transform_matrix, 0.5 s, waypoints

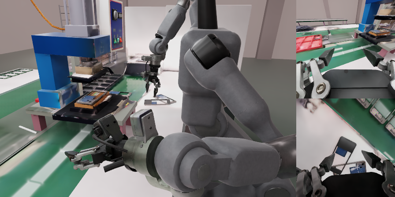R 287 -325 60, 10 7 -99, 71 -71 2, 87. L 300 464 203, 90 -35 -27, -37 -93 -2, 88. Camera 34 862 511, 21 -91 -37, -97 -23 1
right matrix: 0.699 0.707 0.104 0.287 0.704 -0.707 0.071 -0.325 0.124 0.023 -0.992 0.060; gripper: 0.087
left matrix: 0.243 -0.371 0.896 0.300 -0.113 -0.929 -0.353 0.464 0.964 -0.016 -0.267 0.203; gripper: 0.088

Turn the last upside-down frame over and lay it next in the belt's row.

right matrix: 0.894 0.415 0.168 0.271 0.415 -0.909 0.042 -0.321 0.170 0.032 -0.985 0.054; gripper: 0.088
